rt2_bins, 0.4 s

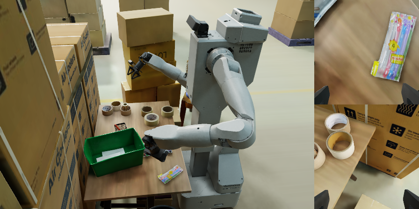R 526 -485 221, 70 31 -65, 41 -91 0, 79. L 392 391 148, -22 -25 -94, -74 67 -1, 81. Camera 502 1334 1161, -9 -82 -56, -99 11 0

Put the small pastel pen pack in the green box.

0 128 128 128 128 128 128 28 107 136 101 127 128 102 22
